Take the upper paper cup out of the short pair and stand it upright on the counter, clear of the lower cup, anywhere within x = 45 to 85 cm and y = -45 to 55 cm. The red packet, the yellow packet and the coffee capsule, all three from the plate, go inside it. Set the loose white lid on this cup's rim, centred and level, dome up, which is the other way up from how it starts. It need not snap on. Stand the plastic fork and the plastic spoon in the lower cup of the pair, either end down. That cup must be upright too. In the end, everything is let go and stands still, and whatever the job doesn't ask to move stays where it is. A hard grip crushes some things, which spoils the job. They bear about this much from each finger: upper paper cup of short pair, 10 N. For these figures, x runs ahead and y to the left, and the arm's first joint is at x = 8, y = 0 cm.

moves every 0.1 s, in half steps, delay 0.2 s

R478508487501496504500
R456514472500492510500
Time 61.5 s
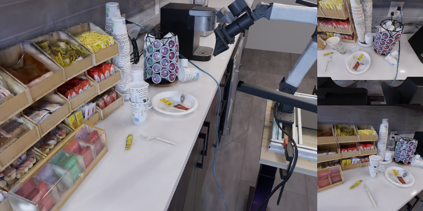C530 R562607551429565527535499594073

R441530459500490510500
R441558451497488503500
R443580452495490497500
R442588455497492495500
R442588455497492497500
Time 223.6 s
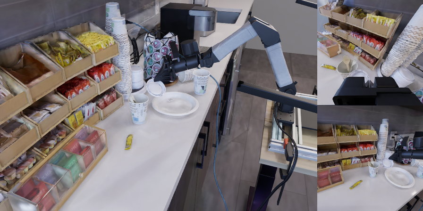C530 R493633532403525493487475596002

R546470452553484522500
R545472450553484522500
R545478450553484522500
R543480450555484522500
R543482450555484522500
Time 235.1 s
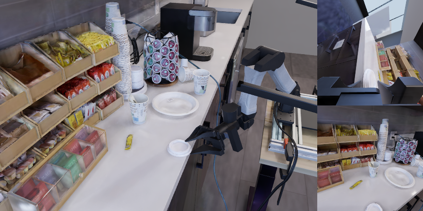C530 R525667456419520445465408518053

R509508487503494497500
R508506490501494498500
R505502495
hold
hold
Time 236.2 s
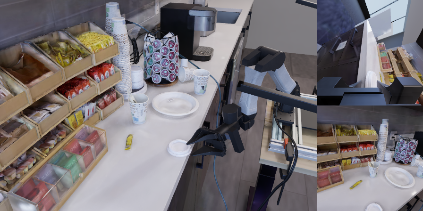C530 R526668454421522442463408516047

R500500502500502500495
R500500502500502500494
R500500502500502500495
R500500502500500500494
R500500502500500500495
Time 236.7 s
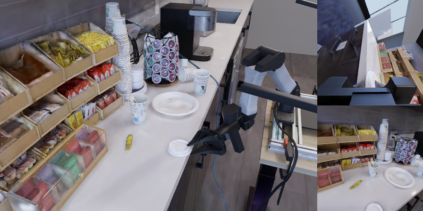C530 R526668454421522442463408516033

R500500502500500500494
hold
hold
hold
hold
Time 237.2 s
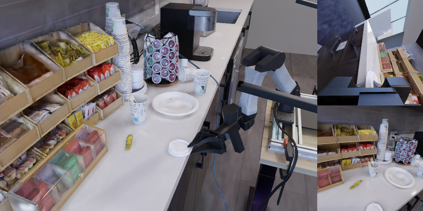C530 R526668454422522442463408516026

hold
R500502502500500500495
R500500502500500500495
R500500502500500500495
hold
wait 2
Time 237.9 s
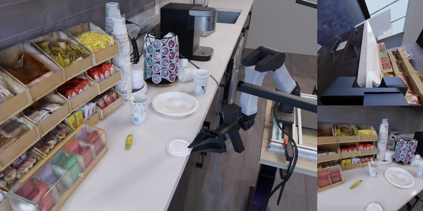C530 R526668454422522442463408516020

R499502502500502500495
R500500502500500500495
R500500502500500500494
R500502500500500500494
R500500500500500500495
R500500500500500500507
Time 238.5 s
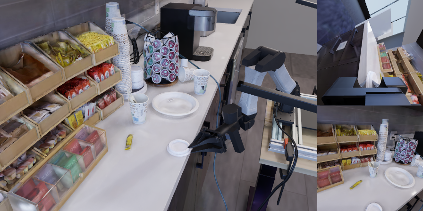C530 R527668454422522442463408516017

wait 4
R495472497497500505500
R491444496494500510500
R491404513489504515500
R491366531486506520500
R501372553488508517500
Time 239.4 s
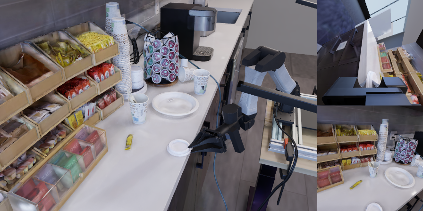C530 R527667454421521442463408516017

R506402575492512510500
R516440583496512501500
R514464556498508499500
R515460554498506499500
R519456559498506499500
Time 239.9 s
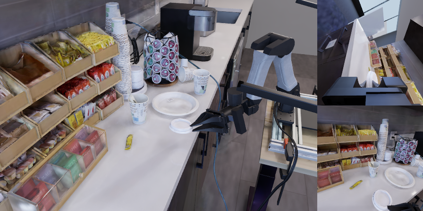C530 R528650466416514447471407522017

R522448575498508499500
R513452554497506503500
R513454554497504503500
R521462559498504499500
R524458574498506499500
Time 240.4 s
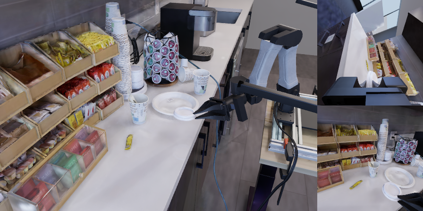C530 R532645479414516452470407523017

R517456552497504503500
R516458550497504503500
R522464556500504498500
R526460574500506498500
R519458553
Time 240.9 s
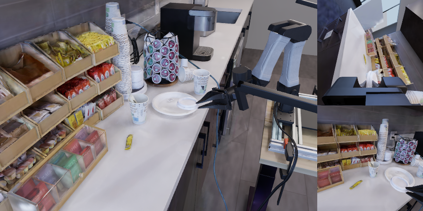C530 R536640491412519457469408525017

R520458549499502504500
R526468555500502500500
R530462571500506500500
R521460551
R520462547500502502500
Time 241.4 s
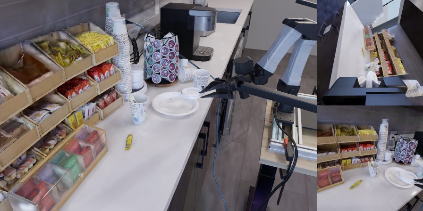C530 R541635506410521463468409527017

R525470553501502498500
R527460570502504500500
R518456547501502506500
R517454545501500506500
R519456553501500504500
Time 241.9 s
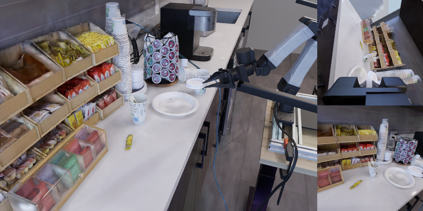C530 R546631520408524469467410529017

R521446571503504505500
R509440543502500510500
R506434542505498511500
R508434551504498509500
R515432568504502509500
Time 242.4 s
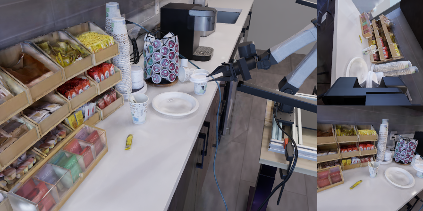C530 R551630532408528474464412532017

R515432570507502511500
R517434570507500511500
R517440568509500510500
R517448568509500510500
R515460570508500506500
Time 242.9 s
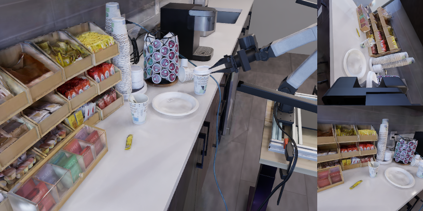C530 R556626548407530481465413535017

R515472568507500504500
R507472546507498504500
R495480532508494506500
R488488526506494507500
R489496530506496507500
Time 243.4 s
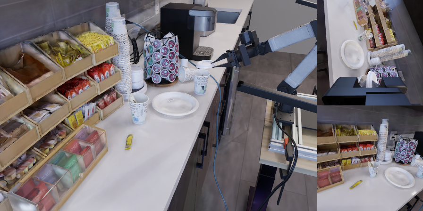C530 R561626561406531485466413536017

R490488525506498507500
R490490519506498507500
R489490515505498505500
R491496513
R493498512
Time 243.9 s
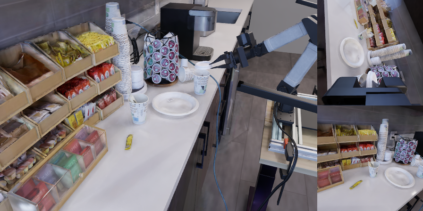C530 R559629564406530485466412534017

R493498514
R493502512
R496500509
R499498506
R501494506
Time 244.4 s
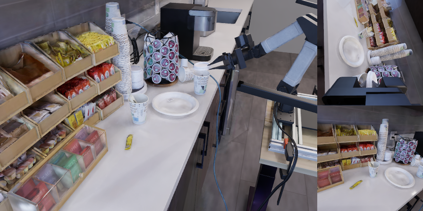C530 R558631566406530485466412533017

R501494504
R501494504
R501494504
R501494504
R499494502
R499494502
R499496502
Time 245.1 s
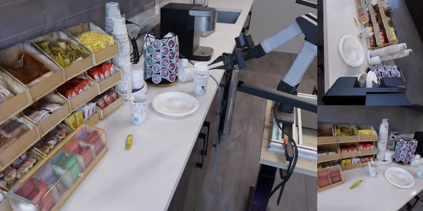C530 R558631567406530484467412533017

R499496502
R499496502
R499496502
R499494502
R499496502
R499504502
R499510502
R502516500
R503524497
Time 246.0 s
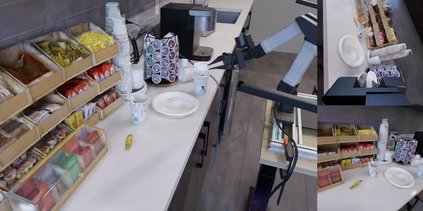C530 R557631567406529485467411532017

R505530495
R508534492
R512538489495500495500
R512538489495500495500
R510536489495500495500
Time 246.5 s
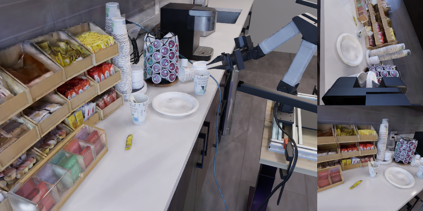C530 R556631568405527485469410530017

R510532489495500495500
R510528489495500495500
R511526487495500495500
R511526487495500495500
R512526489495500495500
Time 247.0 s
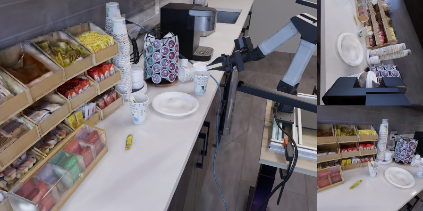C530 R556632568405527485469410530017

R508518492
R503508495
R501504498
hold
hold
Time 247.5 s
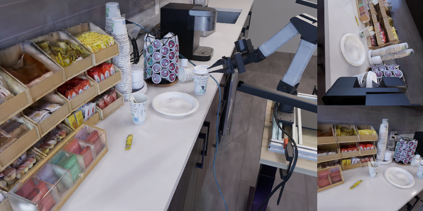C530 R558635567405529485468411532017

hold
R501502498
R501502496
R501502496
hold
R500496498
R500496498
R500496498
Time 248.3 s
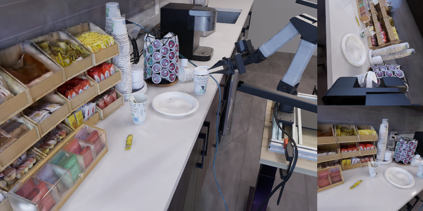C530 R558636567406529485467411532017

R500496498
R498496499
R498496499
hold
R500496502
R500496502
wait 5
R500500502500500500514
R500500502500500500508
hold
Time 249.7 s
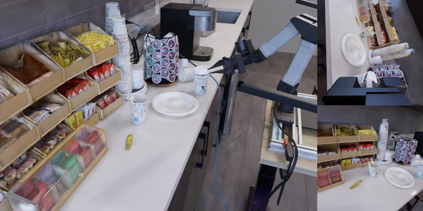C530 R558636567405529485468411532019

R498500500500500500495
hold
hold
hold
hold
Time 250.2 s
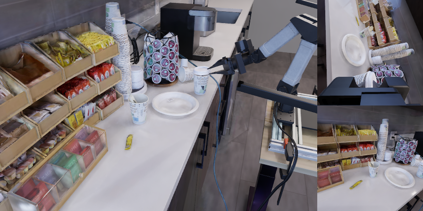C530 R558636567405529485468411532023

R500500500500500500527
R500500500500500500527
R500500500500500500514
hold
hold
hold
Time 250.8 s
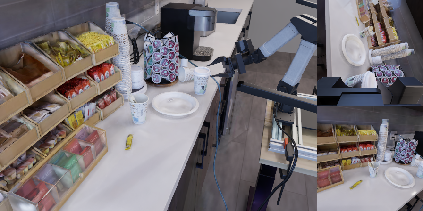C530 R558636567405529485468411532051

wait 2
R503500495500500500505
R508498490500500500505
R524492482502500501509
R539486474505500503507
R556476470510500506500
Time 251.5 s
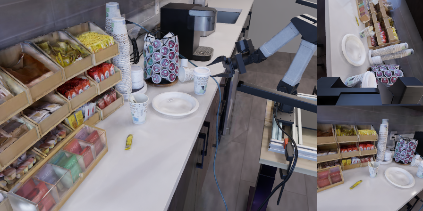C530 R559635566405528485468411532055

R566466476515500509500
R570458475519496512500
R569454471522494513500
R543472475517490510500
R518486481510490508500
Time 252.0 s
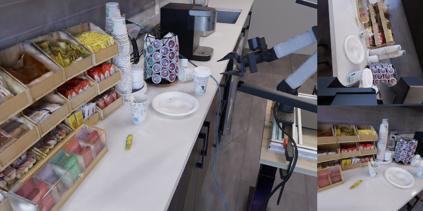C530 R571628562404525491473407526060

R504504485502490501500
R503510487498494500500
R504510491
R504510491
R502504493
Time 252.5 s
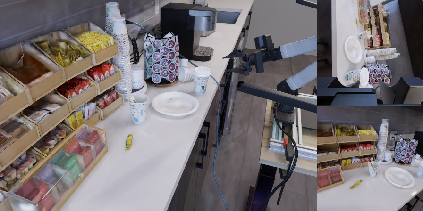C530 R575625560403522490476405520060

R501502496
hold
hold
hold
hold
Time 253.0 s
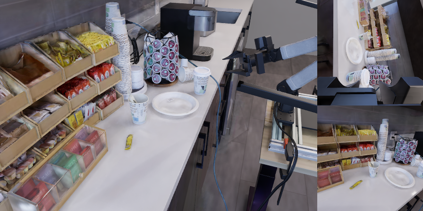C530 R575625559403522488476405520060

hold
hold
hold
hold
hold
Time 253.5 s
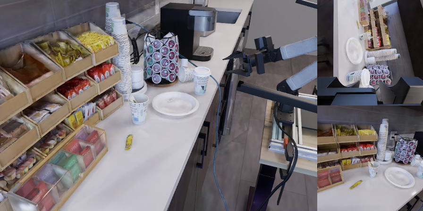C530 R575626559403522488476405520060

hold
hold
hold
hold
hold
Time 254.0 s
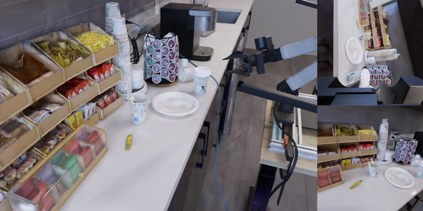C530 R575626559403522488476405520060

hold
hold
hold
hold
hold
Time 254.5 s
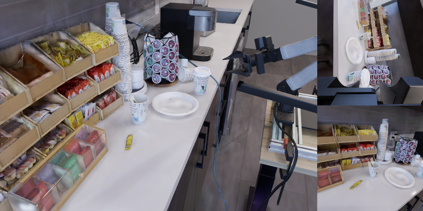C530 R575626559403522488476405520060

done
